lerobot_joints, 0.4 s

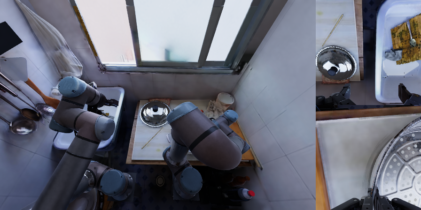R joints 33 -89 132 -128 -86 -49, 318 -447 35, 2 13 -99, 17 98 13, 6. L joints 73 -127 113 -101 -82 -15, 367 254 398, 46 -2 -89, 5 100 0, 88. Camera -88 -40 945, 63 0 -77, -2 -100 -1
{"right_j1.pos": 33.1, "right_j2.pos": -88.5, "right_j3.pos": 132.2, "right_j4.pos": -127.5, "right_j5.pos": -85.7, "right_j6.pos": -49.1, "right_grip.pos": 7, "left_j1.pos": 72.7, "left_j2.pos": -127.0, "left_j3.pos": 112.8, "left_j4.pos": -101.4, "left_j5.pos": -82.0, "left_j6.pos": -14.8, "left_grip.pos": 100}

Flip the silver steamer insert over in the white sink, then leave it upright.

{"right_j1.pos": 29.5, "right_j2.pos": -93.4, "right_j3.pos": 126.1, "right_j4.pos": -113.9, "right_j5.pos": -84.5, "right_j6.pos": -53.0, "right_grip.pos": 0, "left_j1.pos": 72.7, "left_j2.pos": -127.0, "left_j3.pos": 112.8, "left_j4.pos": -101.4, "left_j5.pos": -82.0, "left_j6.pos": -14.8, "left_grip.pos": 100}
